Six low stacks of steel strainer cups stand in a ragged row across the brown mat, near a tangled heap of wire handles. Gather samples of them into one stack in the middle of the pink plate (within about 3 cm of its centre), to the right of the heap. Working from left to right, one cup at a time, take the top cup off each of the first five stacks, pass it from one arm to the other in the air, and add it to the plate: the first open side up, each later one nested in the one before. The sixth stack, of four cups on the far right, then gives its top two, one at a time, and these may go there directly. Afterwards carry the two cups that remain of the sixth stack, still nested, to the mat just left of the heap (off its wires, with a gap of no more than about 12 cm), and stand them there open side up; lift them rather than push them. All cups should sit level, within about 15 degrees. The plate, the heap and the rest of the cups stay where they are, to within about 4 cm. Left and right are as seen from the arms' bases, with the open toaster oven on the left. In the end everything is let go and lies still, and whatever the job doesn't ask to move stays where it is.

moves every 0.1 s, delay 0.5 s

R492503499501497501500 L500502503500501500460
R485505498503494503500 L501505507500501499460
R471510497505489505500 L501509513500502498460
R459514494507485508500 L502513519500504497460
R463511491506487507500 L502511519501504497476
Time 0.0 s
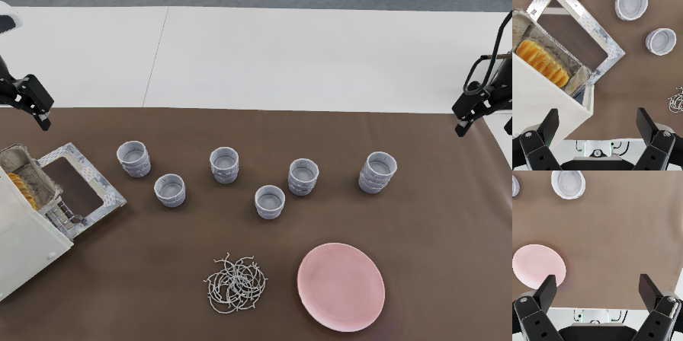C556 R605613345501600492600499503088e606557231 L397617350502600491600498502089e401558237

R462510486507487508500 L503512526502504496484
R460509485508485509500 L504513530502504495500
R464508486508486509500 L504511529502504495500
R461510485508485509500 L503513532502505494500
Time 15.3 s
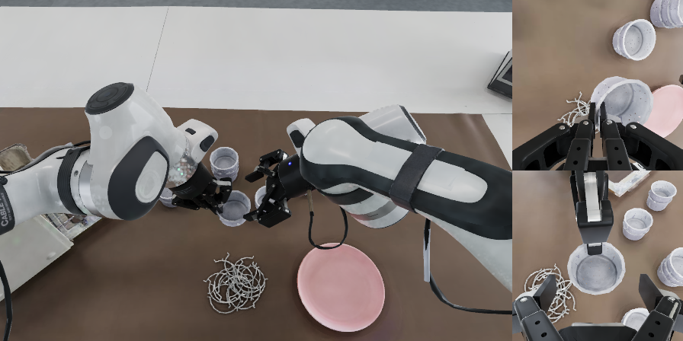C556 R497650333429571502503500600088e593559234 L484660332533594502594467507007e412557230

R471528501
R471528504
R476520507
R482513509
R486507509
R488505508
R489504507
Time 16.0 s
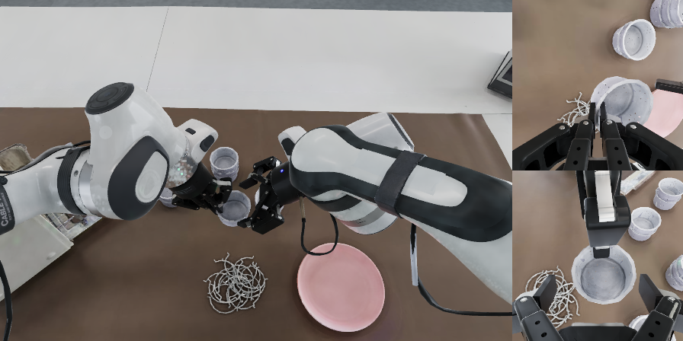C556 R493654330430571501502501600088e591560236 L484660332533594502594467507007e412557230

R489505506
R490505506501501500460
R493505504500501500460
R496503503500500500460
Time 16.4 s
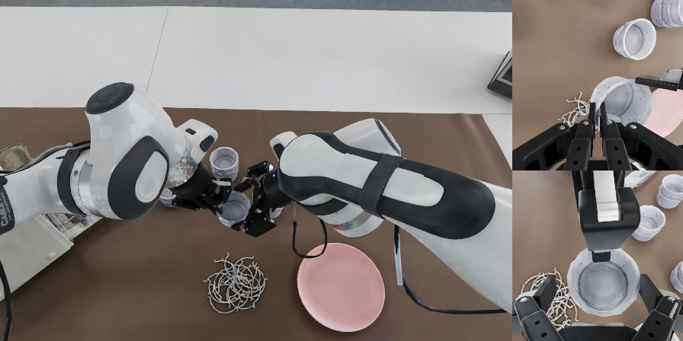C556 R491657331430571501502501600088e589561238 L484660332533594502594467507007e412557230

R498502500499500500460 L501499501
R499501499499500500460 L502498500
R500501499499500500460 L503498500
L503498500
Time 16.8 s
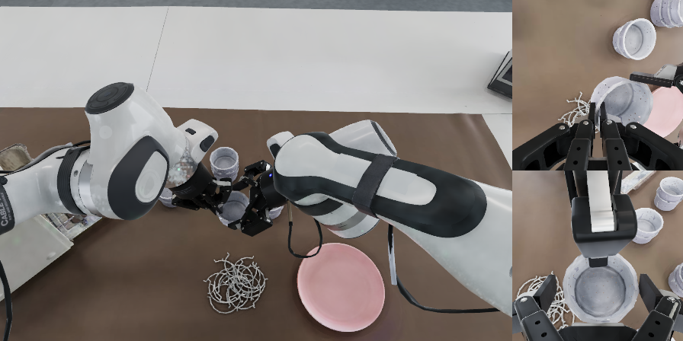C556 R489658332429571502503500600083e589562239 L483660332533594502594467506007e412557230

L503498500
L503498500
L503498500
L503498500501500500525
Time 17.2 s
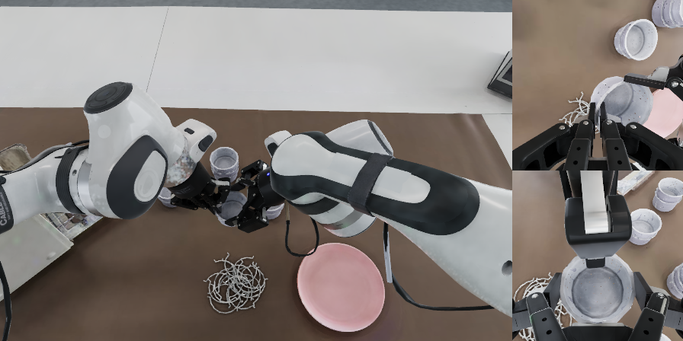C556 R488658333429571502503500600077e588562240 L483660332533594502594467506007e412557230

L503498500501500500525
L503498500501500500525
L500500499500500501513
R500497500 L495503500
R500496500 L494504500
R500496500 L494504500
R500496500 L494504500
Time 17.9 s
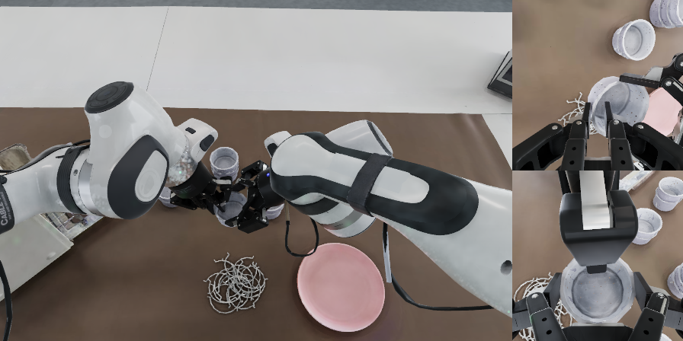C556 R488659333429571502503500600077e588562240 L484659332533594502594467505025e412557230

R501497499 L494504500
R501499499 L495504499
R502499498 L495504499
R502500499 L496503499
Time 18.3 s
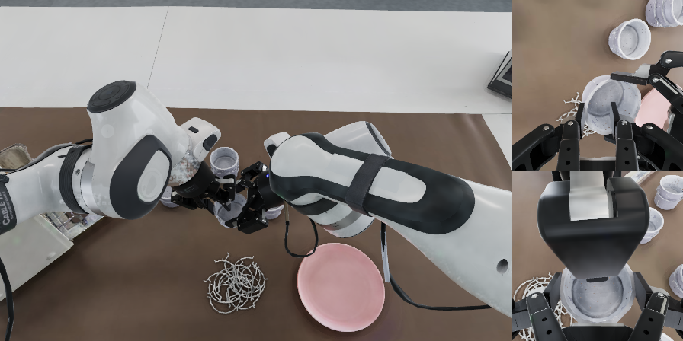C556 R488659333430571502503501600077e588562240 L485658332534594502594466505032e412557230

R502500499 L495496499
R502499499 L494489499500502501500
R502499499 L489476500500504500500
R502499499 L484464500500506500500
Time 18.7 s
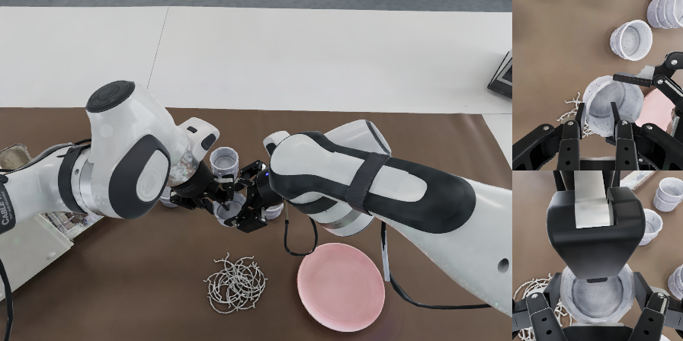C556 R487659333429571502503501600077e588562240 L484659332533594502594467506032e412557230

R510501495 L473465508501508500500
R517503491 L465473516501510500500
R518503491 L470484515501509500500
R530504484 L471496517501509500500
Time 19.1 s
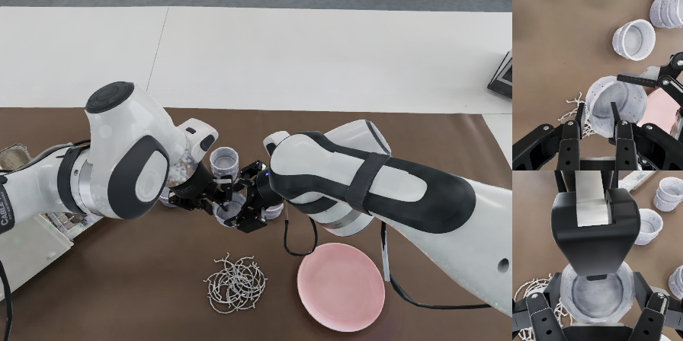C556 R487659333429571502503501600077e588562240 L483659332533594502594467506032e412557230

R539504479 L474503519500509500500
R542503477 L477506520500509500500
R547503473503498500490 L476508524500509500500
R549503472503498500490 L476510526500509500500
